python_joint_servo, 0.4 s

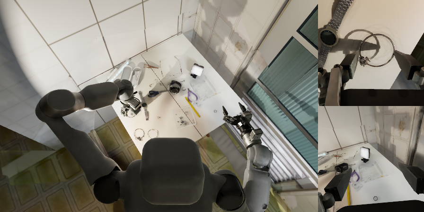R joints -97 64 73 134 40 -34 -24, 425 -331 214, 93 26 -25, 27 -96 -2, 88. L joints 121 55 -64 -102 -25 3 50, 440 222 31, 1 0 -100, -77 63 -1, 65. Camera -39 25 1252, 39 2 -92, 3 -100 -1
right.servo_j([-1.695, 1.122, 1.268, 2.334, 0.695, -0.588, -0.423])
right.gripper.move(0.088)
left.servo_j([2.104, 0.963, -1.124, -1.780, -0.441, 0.054, 0.868])
left.gripper.move(0.065)

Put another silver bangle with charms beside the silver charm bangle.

left.servo_j([2.090, 0.986, -1.131, -1.807, -0.354, -0.066, 0.872])
left.gripper.move(0.024)
